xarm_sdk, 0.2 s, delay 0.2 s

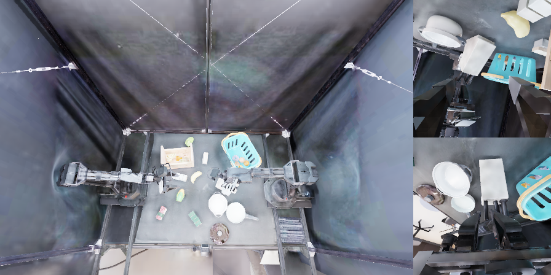R -2 -149 168, -5 -16 -99, 91 -41 2, 21. L 27 165 160, 6 -89 -45, 95 19 -23, 64. Camera -231 10 1258, 44 -1 -90, 1 -100 1
right.set_servo_cartesian([-1.7, -149.4, 168.0, 178.8, 9.6, 65.7])
right.set_gripper_position(276)
left.set_servo_cartesian([27.1, 165.4, 159.6, -152.9, 59.4, 124.9])
left.set_gripper_position(850)

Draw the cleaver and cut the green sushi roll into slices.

right.set_servo_cartesian([-1.9, -151.9, 157.1, 178.9, 9.6, 65.5])
right.set_gripper_position(263)
left.set_servo_cartesian([27.0, 165.2, 159.9, -152.9, 59.4, 124.9])
